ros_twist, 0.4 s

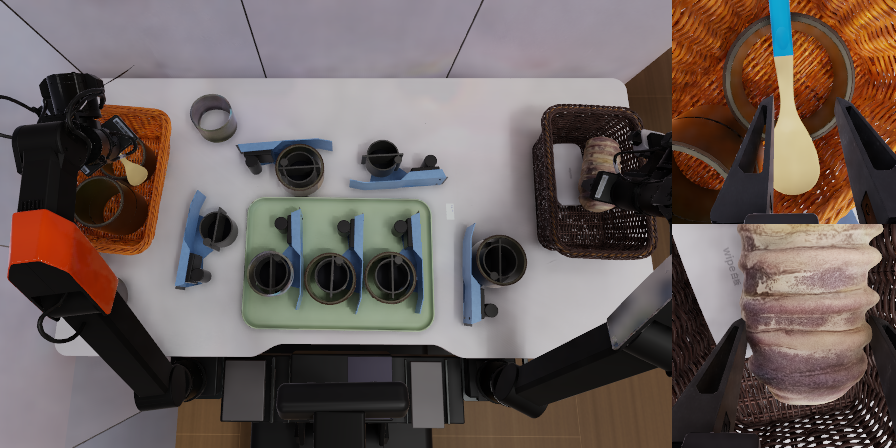R 371 -496 83, 36 -9 -93, -24 -97 0, 63. L 437 427 120, 34 28 -90, 66 -75 1, 33. Camera 145 4 847, 20 1 -98, 1 -100 -1

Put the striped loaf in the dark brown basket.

right_twist: {linear: {x: -0.001, y: 0.000, z: -0.016}, angular: {x: 0.00, y: 0.00, z: 0.00}}
right_gripper: {position: 0.023}
left_twist: {linear: {x: 0.007, y: 0.018, z: -0.002}, angular: {x: 0.02, y: 0.00, z: 0.09}}
left_gripper: {position: 0.032}
